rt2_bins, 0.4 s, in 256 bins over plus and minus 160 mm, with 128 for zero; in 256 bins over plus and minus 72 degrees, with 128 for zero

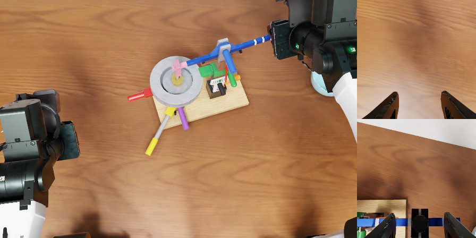R 458 -170 270, 68 21 -70, 30 -95 1, 40. L 252 283 201, 57 8 -82, 14 -99 0, 37. Camera 35 35 898, 33 1 -94, 1 -100 0

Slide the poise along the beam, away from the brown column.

0 128 128 129 128 127 128 158 128 128 128 128 128 128 157
